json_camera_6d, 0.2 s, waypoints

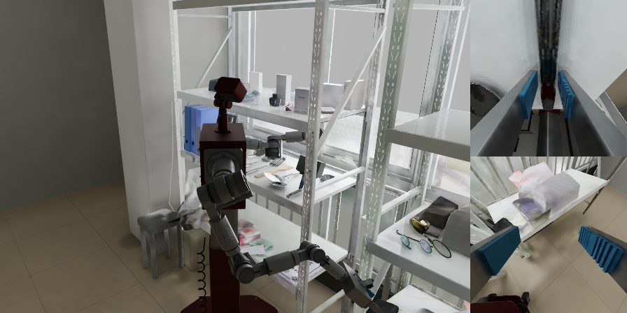R 501 526 1274, 74 63 23, 1 33 -95, 74. L 364 169 1890, -29 95 11, 61 27 -75, 26. Base. Head 50 46. Camera 825, 0 -94 -34
{"right": {"position": [0.501, 0.526, 1.274], "rotation": [0.674, -0.701, -0.234, 0.012, 0.327, -0.945], "gripper": 0.074}, "left": {"position": [0.364, 0.169, 1.890], "rotation": [0.740, 0.144, 0.656, 0.609, 0.270, -0.746], "gripper": 0.026}, "base": [0.000, 0.000, 0.000], "head": [0.869, 0.798]}

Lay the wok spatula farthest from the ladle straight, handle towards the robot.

{"right": {"position": [0.502, 0.526, 1.274], "rotation": [0.675, -0.700, -0.234, 0.011, 0.327, -0.945], "gripper": 0.074}, "left": {"position": [0.365, 0.168, 1.889], "rotation": [0.741, 0.144, 0.656, 0.610, 0.264, -0.747], "gripper": 0.036}, "base": [0.000, 0.000, -0.001], "head": [0.867, 0.798]}
